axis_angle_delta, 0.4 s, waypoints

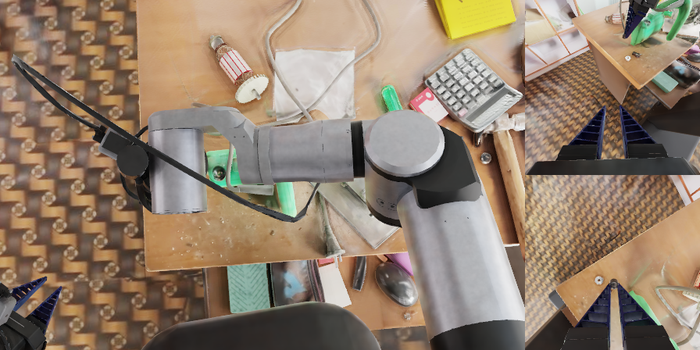R 363 92 78, 18 25 -95, 81 -58 0, 14. L 209 298 92, 57 -51 -64, -66 -75 0, 28. Camera 172 -39 1012, 17 -3 -99, -17 -99 0

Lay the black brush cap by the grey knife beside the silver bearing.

right position: 0.2 1.0 -3.4; rotation: 0.00 -0.02 1.00 4.6; gripper: 0.0
left position: 0.0 0.0 0.0; gripper: 2.9
